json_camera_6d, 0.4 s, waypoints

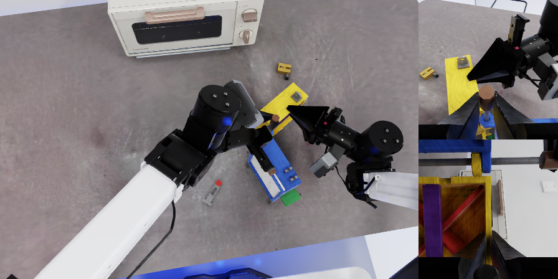R 179 -65 682, -84 -51 19, 0 -35 -94, 6. L 121 -34 606, 77 -21 60, 47 83 -30, 14. Camera 764, 0 -34 -94
{"right": {"position": [0.179, -0.065, 0.682], "rotation": [-0.543, 0.787, -0.293, 0.003, -0.348, -0.938], "gripper": 0.006}, "left": {"position": [0.121, -0.034, 0.606], "rotation": [0.436, -0.511, -0.741, 0.465, 0.833, -0.300], "gripper": 0.014}}

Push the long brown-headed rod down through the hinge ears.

{"right": {"position": [0.179, -0.065, 0.682], "rotation": [-0.543, 0.788, -0.292, 0.002, -0.346, -0.938], "gripper": 0.000}, "left": {"position": [0.122, -0.029, 0.622], "rotation": [0.437, -0.517, -0.736, 0.469, 0.829, -0.304], "gripper": 0.000}}
